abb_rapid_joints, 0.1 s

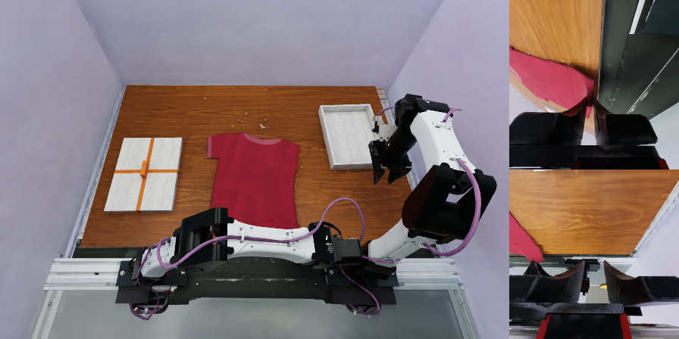R joints -13 96 81 -77 0 -15, 249 -371 147, -2 1 -100, 2 -100 -1, 40. L joints -89 129 103 -62 -22 4, 81 -101 53, 38 -4 -92, -93 1 -38, 12. Camera -118 20 844, 49 -1 -87, 0 -100 2
T_ROB_R: MoveAbsJ [-12.8,96.0,80.9,-76.6,-0.4,-14.8], vmax, fine, tool0;
T_ROB_R: g_MoveTo 40.1;
T_ROB_L: MoveAbsJ [-88.9,128.8,103.5,-62.2,-21.9,4.1], vmax, fine, tool0;
T_ROB_L: g_MoveTo 11.5;

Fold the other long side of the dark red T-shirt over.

T_ROB_R: g_MoveTo 39.9;
T_ROB_L: MoveAbsJ [-89.7,131.4,104.3,-64.8,-21.6,0.6], vmax, fine, tool0;
T_ROB_L: g_MoveTo 0.0;
